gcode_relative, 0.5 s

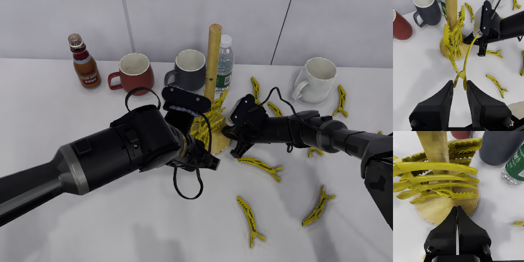R 420 -78 23, 37 62 -69, 87 -49 3, 0. L 280 19 172, 41 -18 -90, -38 -92 1, 23. Camera 1 4 695, 53 0 -85, 2 -100 2

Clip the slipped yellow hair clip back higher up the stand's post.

T2 G91 G1 X4.5 Y-1.6 Z-1.5 A0.0 B-0.1 C0.5 S0.0
